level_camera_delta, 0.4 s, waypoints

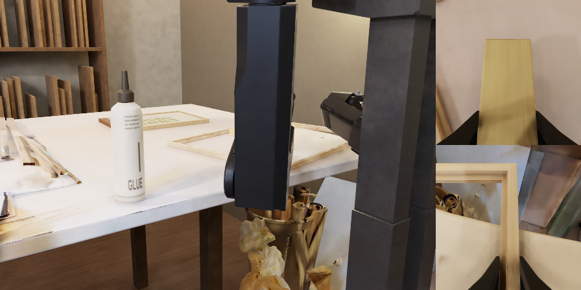R 424 267 1180, 47 72 51, 73 0 -68, 17. L 82 219 1046, -23 73 65, 94 -1 35, 46. Camera 280, 0 23 97, 100 0 0

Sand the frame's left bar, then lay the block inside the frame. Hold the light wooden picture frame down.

R500500500500500500494 L521493561503524502492
